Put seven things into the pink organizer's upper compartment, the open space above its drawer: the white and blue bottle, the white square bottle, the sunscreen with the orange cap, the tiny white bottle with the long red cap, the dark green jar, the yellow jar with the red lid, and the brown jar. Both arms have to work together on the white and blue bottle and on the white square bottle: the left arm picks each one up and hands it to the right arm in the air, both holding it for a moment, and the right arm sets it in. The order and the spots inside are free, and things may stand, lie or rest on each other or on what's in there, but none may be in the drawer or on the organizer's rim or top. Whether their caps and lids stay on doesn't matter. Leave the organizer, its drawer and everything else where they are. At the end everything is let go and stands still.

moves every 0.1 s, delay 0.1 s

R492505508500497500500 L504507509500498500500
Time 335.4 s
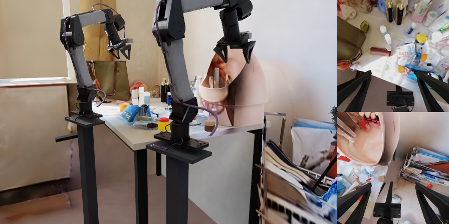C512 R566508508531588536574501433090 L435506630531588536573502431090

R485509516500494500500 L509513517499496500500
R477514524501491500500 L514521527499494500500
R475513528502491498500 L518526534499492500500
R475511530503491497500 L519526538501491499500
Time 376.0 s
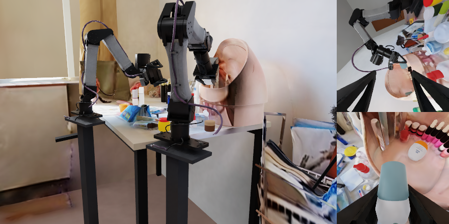C512 R549533552534572561588499453043 L493522568560500420534590526071

R526496538504506500490 L494494518514507479500
R518497525503504500490 L496496513510504486500
R510497512502503500490 L499495508506502492500
R503498502 L500495505503501495500
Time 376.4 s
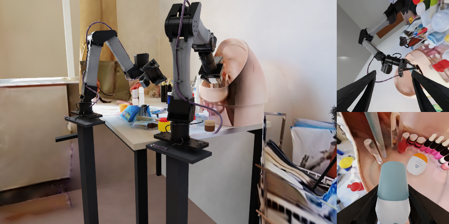C512 R555532562536570561587499450043 L491521571555499417549582531071

R501498500 L502496505502499497500
R501498500 L504496506501498498500
R501498500 L505497506
R501498500 L505497506
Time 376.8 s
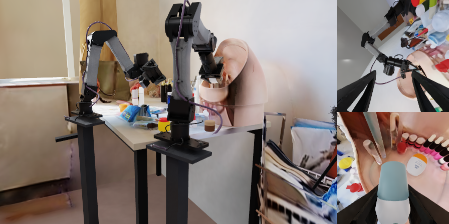C512 R555532562537570561586499450043 L490521571553500415552580532071

R501498500 L505497507
R501498500 L505497507
R501498500 L505497507
R500498500 L505497507
L505497507
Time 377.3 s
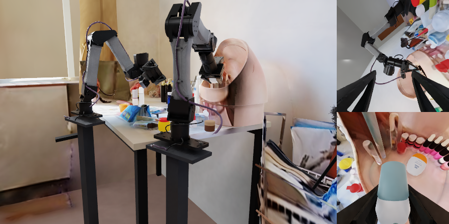C512 R555532562537570561586500449043 L490521571553500415552579532071

L505498506
L504499504
L503500502
L503501502
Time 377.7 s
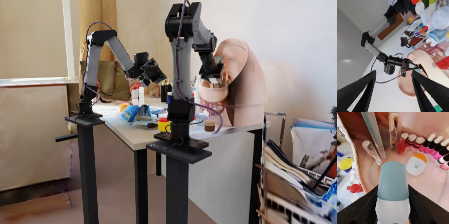C512 R555532562537570561586500448043 L490520572553499416553578533071

L503501502
L503501502
L503501502
L503501502
L503501502
L502501502
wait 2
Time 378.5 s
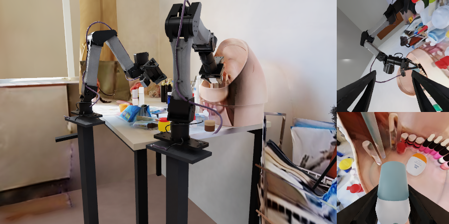C512 R556532562537570561586500448043 L491520572554499416552579533071

hold
R507499509501503500490 L499502505496496505500
R513500517502506499490 L498502510493492510500
R520507527502508499490 L496503513489488514500
R523519531500508499490 L493503513486486517500
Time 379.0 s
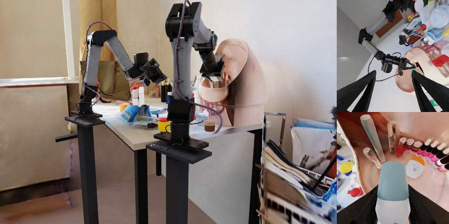C512 R558530564540567562584500446043 L491521575559499419547582533071

R523532529499506500490 L492501512484486518500
R521536526498504501490 L493499513484485518500
R519536524 L493499514483485518500
R518534525 L493500514482485518500
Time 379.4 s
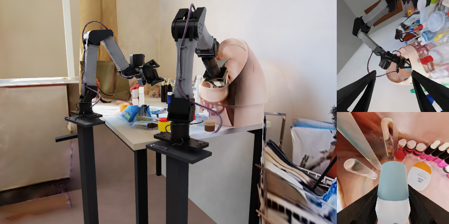C512 R564539574543568559581500442043 L490522580572499430526593526071

R516534519 L493502514481485519500
R512535514 L493504514481485519500
R508531508 L492503514481485518500
R505529505 L492504514481485518500
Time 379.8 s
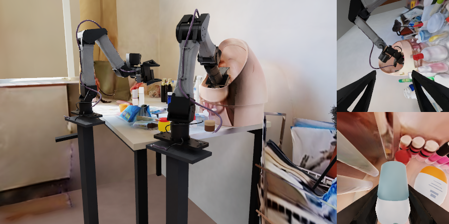C512 R568546579544567560581500441043 L488522585581501441509598515071

R503526500 L492506514480485518500
R501525497497500501490 L492507513479485518500
R500525495496500502490 L491507513479485518500
R499525494495500502490 L491507514479484517500
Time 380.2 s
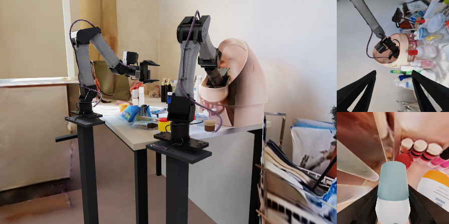C512 R569546582545564562581501441043 L487523591590507456491600496071

R499526493495500502490 L491507514479484516500
R499527493495500502490 L491509512480485515500
R499527493495500503490 L492509508483489512500
R499526493494500503490 L493507506485491510500
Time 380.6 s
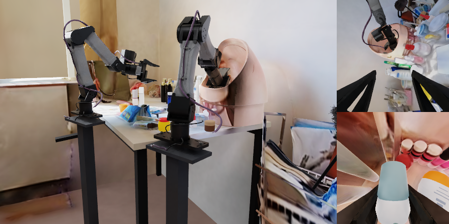C512 R569546582545564562581501441043 L485524596594512468481596480071

R499525493494500503490 L493506505486491509500
R499525493494500503490 L493504505487491508500
R499525493494499503490 L494502503491494505500
R499525493494499503490 L494501503491494505500
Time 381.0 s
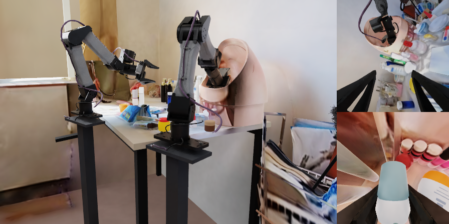C512 R569546582545564562581501441043 L484526599595518476475591466071

R498525493494499503490 L494501504490494505500
R498525494494499503490 L495498502492495503500
R497525494494499503490 L497496500495497501500
R497525494494499503490 L498495497
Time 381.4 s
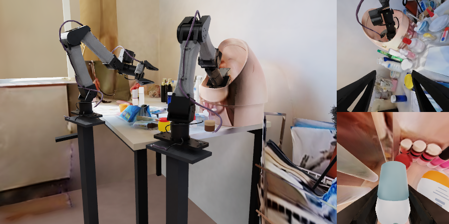C512 R569546582545564562580501440043 L483528601596521480472587459071

R497525494494499503490 L498494496
R497525494494499503490 L498493496
R497525494494499503490 L498493495
R497523494495499502490 L498493495
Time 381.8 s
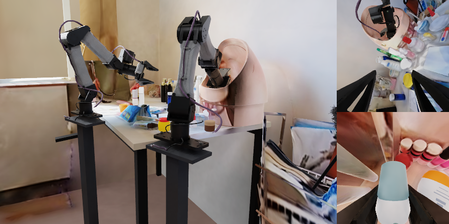C512 R569548581545565561580501440043 L483528601596522481472586457071

R497518495496499502490 L499493495
R499509497 L499493495
L498493495
L498493495
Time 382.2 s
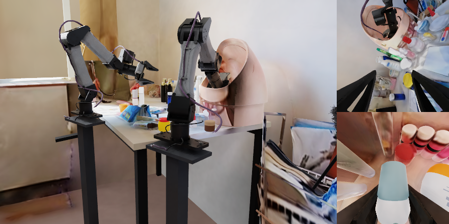C512 R568552580543567560581500441043 L483528601596522482472586457071

L498492495500502497500
L498493495500502497500
L498493495500502498500
L499493495500502498500
L499492495500502497500
L499492495500502497500
L499491495500502497500
L499491495501502497500
R500500499500500500516 L497492500496497500500
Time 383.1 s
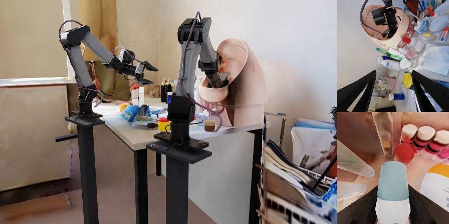C512 R569552580543567560581500441043 L482528601596523481471585457071

R499499499499500500516 L495494505491492503500
R499499499499500500512 L493494511487487506500
L493495515484485508500
R496489495 L493496517483483509500
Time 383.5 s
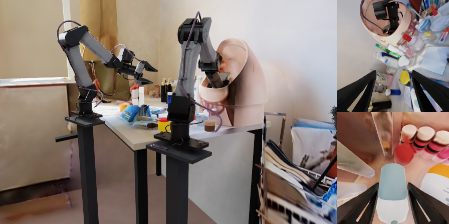C512 R569552580543567560581500441058 L481529604596527487471580448071

R492479490 L493497517482482509500
R486469482 L492498516481481509500
R481459475498500501500 L491498516481481508500
R477456469498500502500 L491498517482480508500
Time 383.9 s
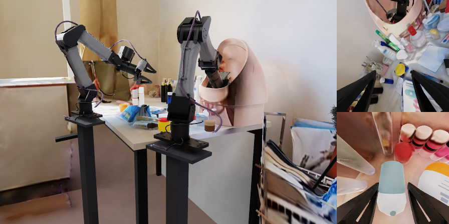C512 R568549578543569559581500441058 L479530609593536499474567431071

R473461466497499503500 L491498518482480507500
R469472462494499504500 L491497518482480507500
R466480460492498505500 L491497518482479507500
R466482459492498505500 L491497518483479506500
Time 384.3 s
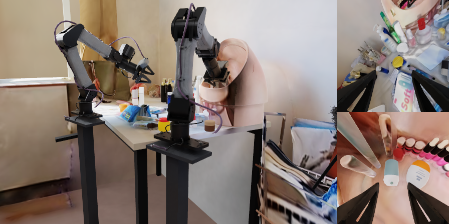C512 R562537570542569559582500442058 L476531615588546511483552416071

R466481459492499505500 L491499518483478506500
R466483458492499506500 L491501518483478506500
R465485457492499506500 L492502519483478506500
R464492455491499506500 L492502519483478506500
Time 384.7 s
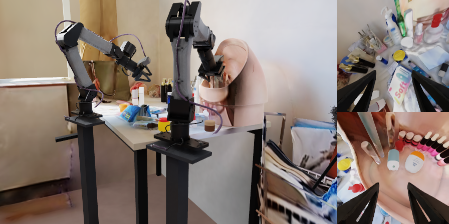C512 R553529558538574555583499445058 L473532621579557522500535406071

R463498454491499506500 L491502519483477505500
R463506454491499506500 L491501519484476505500
R464511455491499506500 L491501519485476505500
R466516457491499506494 L491501520485476505500
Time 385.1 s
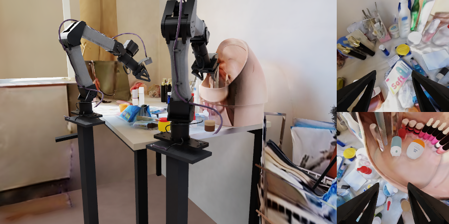C512 R544529548533579552585499447058 L471534627570566528517523404071

R467518459491499506494 L491501520485476504500
R468520460492500505494 L490502520486475504500
R468521461492500505500 L490502519486475504500
R469521461493500505500 L490501519487474504500
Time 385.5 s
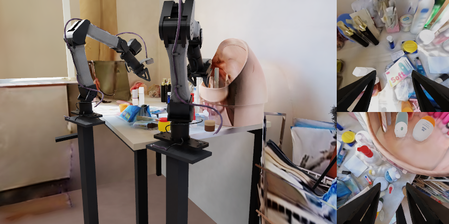C512 R533536537526585546587500451050 L468535634556576533540511409071

R472520461493501504500 L489501520487474504500
R476525465492501504500 L489502520488474504500
R479529470491501504500 L489503520488473504500
R488530481492501504495 L488503520489473504500
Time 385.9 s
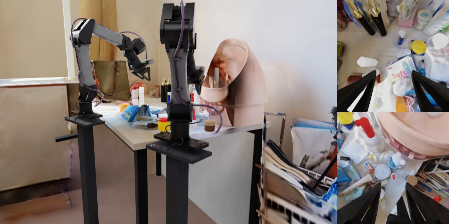C512 R525542529522588542588501453050 L465536640544582536558504419071

R495528490493501503495 L488503520489473503500
R499516496497501502500 L487502520490473503500
R499507499 L488503519490473504500
R498500499 L488503519490473504500
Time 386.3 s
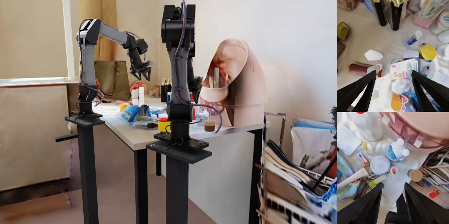C512 R524551526520592535588499453045 L462538647530588536577500436071

R499499498 L488504519490472504500
R499499496 L486505518490472504500
R498500495 L486504516491474504500
R498500495 L488504510493480503500
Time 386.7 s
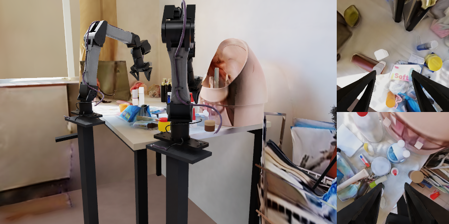C512 R523551526519591536588500453045 L459539655515593533592499460071

R499500495 L490503507494483503500
R499500495 L491503506495485502500
R498500495 L494502507496486502500
R499500495 L494502507496488502500
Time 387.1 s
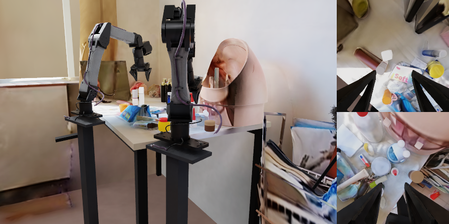C512 R523551527519591536588500453045 L457540658509595530597500474071

R499500495 L494502506496489502500
R498500495 L494502506496489501500
R498500495 L493503505496489501500
R499500495 L495502503497492501500
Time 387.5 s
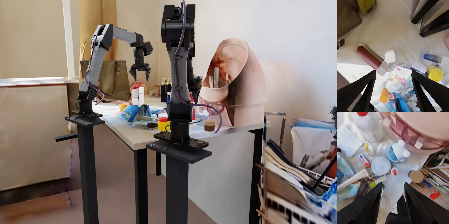C512 R523551527519591536588500453045 L456540660505596527599500483071

R499500495 L497502501498494501500
R498500495 L498501499499497501500
R498500495
R499500495
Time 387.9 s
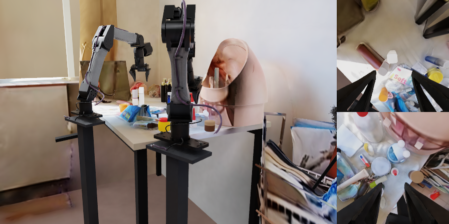C512 R523551527519591536588500453045 L455540660503597526599500486071

R499500495
R499500495
R498500495
R498500495
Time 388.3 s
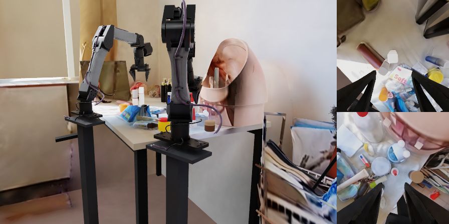C512 R523551527519591536588500453045 L455540660503597526599501487071

R499500495
R499500495
R499500495
R499500495
